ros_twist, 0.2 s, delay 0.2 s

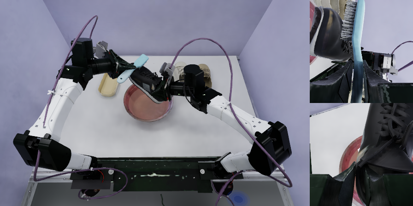R 298 13 241, 27 93 -25, 94 -31 -12, 11. L 353 103 340, 52 -78 -36, 13 -35 93, 16. Camera -111 12 849, 50 0 -86, 0 -100 0

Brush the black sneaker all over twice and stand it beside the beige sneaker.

right_twist: {linear: {x: -0.045, y: 0.012, z: 0.011}, angular: {x: 0.35, y: 1.25, z: -0.30}}
right_gripper: {position: 0.000}
left_twist: {linear: {x: -0.152, y: 0.059, z: -0.019}, angular: {x: -0.01, y: -0.05, z: 0.11}}
left_gripper: {position: 0.000}
